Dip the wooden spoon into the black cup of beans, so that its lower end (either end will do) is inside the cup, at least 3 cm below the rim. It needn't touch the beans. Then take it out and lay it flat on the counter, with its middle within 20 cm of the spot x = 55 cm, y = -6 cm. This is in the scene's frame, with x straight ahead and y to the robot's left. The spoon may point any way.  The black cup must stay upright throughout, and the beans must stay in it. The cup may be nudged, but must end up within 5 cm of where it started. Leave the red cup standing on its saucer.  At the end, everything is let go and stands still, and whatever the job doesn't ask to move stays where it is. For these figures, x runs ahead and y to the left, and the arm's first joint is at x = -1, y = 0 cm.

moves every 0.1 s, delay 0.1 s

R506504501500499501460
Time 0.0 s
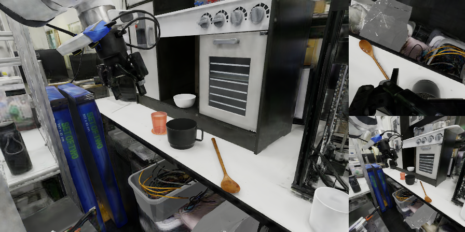C520 R471536380526597499417522552088e402448275

R513508501500497501460
R525515503500494502460
R535521503500492503467
R543525503500491504477
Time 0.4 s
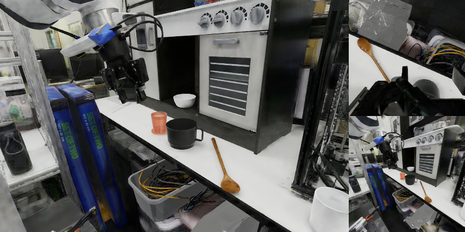C520 R473538381525597501416521549059e404447277

R547526504500490504487
R547527504500490504500
R547527505500490504500
R546526506499490504500
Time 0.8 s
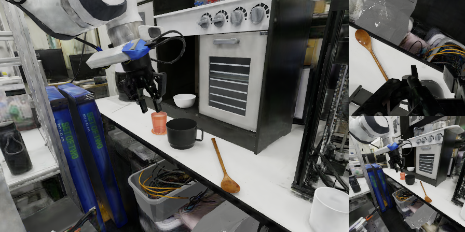C520 R485545381520598504411517542041e411443283

R547525507499489504500
R548524508499489504500
R549524509500489504500
R549525509500489504500
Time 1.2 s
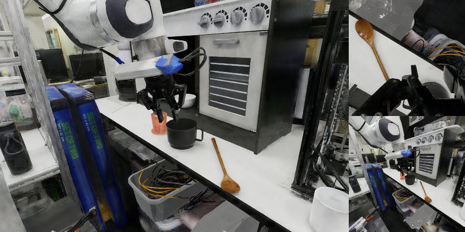C520 R496553382516599506407513534041e420440292

R548526510500490504500
R547527510500490505500
R546528511500490505500
R546529511501490505500
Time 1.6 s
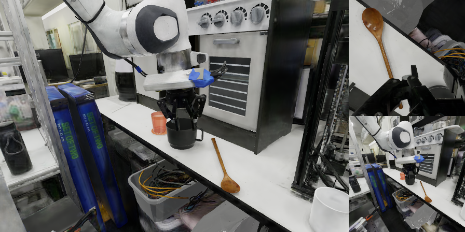C520 R508561383511599507403509525041e431440302

R547529512501490504500
R546530512501490504500
R546531512501490504500
R544533513501490504500
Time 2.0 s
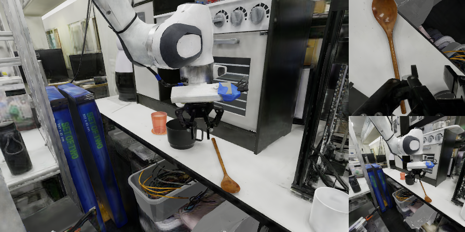C520 R519569385506599509401504516041e442442312

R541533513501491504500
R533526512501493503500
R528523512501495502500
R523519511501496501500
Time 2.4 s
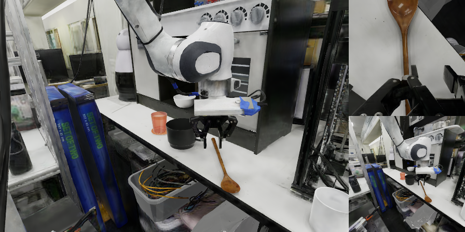C520 R528579387501600509400500508041e451446321

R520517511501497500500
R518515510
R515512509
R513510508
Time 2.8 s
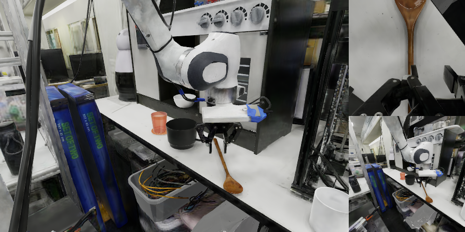C520 R532584388501600509400500506041e456450326

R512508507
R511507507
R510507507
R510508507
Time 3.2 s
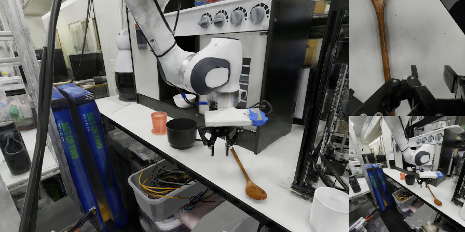C520 R534587389501600508400500506041e458451328

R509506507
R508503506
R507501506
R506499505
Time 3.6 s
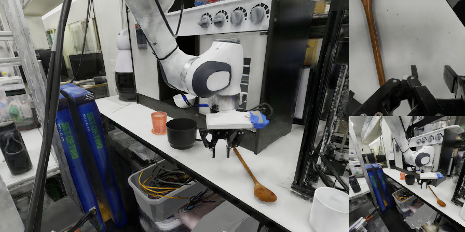C520 R535589390501600508400500506041e460453329

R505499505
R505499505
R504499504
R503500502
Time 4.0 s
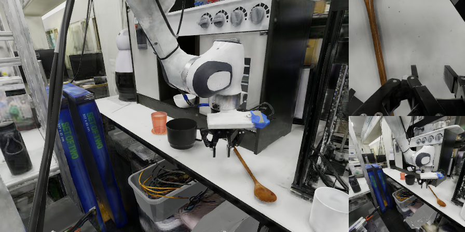C520 R536588390501600509400500505041e460453329

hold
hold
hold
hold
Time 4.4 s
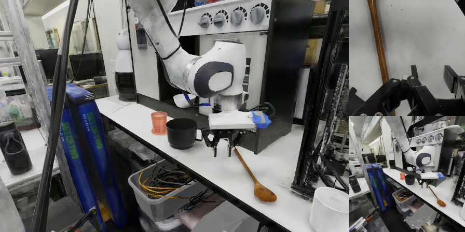C520 R537589391501600510400500505041e461453329

hold
R505499499500499500500
R510499498500498499500
R521500496500497498500
R530501494500496497500
R537502492500495496500
R540502492499494495500
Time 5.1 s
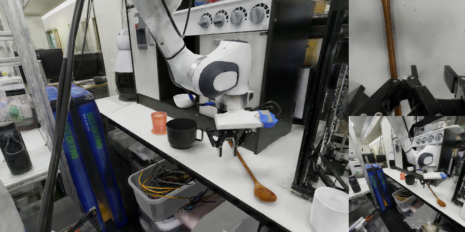C520 R542588390502599511400502502041e463454329

R534503493499496496500
R527502495498497498500
R517502497
R510501498
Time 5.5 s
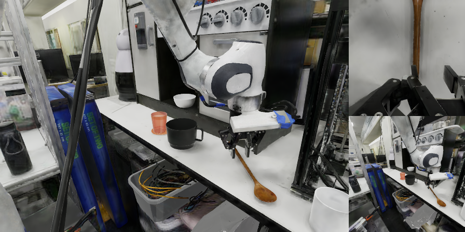C520 R551588388505599512400505499041e466456330

R506503497498499500494
R506505496498499500494
R507512495
R509518496
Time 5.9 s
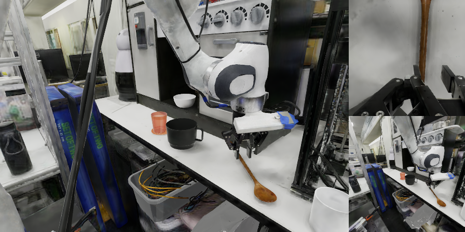C520 R553590388505599512400506498035e468458331

R508519498
R506518500
R504513501
R503509501
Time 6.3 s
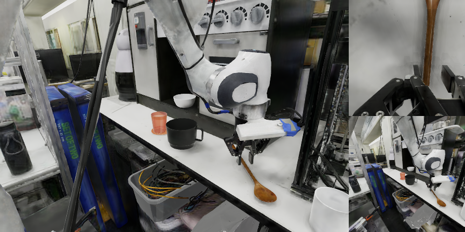C520 R555595387505599510400505498035e471460332

R502505501
R502503501
R502501500
hold
